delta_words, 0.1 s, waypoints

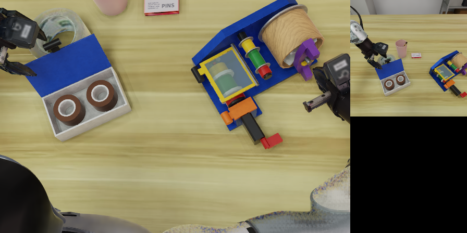R 120 795 322, -39 52 76, -89 0 -45, 0. L -332 716 348, 38 92 -5, 21 -4 98, 58. Camera 877, -14 94 31, 99 14 0

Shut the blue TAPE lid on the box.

R right 0 tipnear 1 L left 2 up 2 away 16 tipnear 4 ccw 19 tipright 5 close 1
